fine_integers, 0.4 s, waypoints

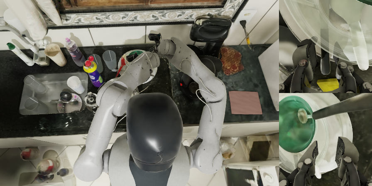R 617 -64 107, 32 36 -88, 14 -93 -33, 33. L 496 33 76, 14 26 -96, 38 -91 -19, 26. Camera 1 28 1105, 35 -1 -94, -4 -100 -1
61749,-6351,10738,-27392,-1194,-4930,3270,49619,3307,7613,-28502,-5368,-2684,2592

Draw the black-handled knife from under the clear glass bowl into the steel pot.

61976,-6090,9963,-27405,-1228,-4934,3218,49630,3454,7206,-28491,-5377,-2665,2478
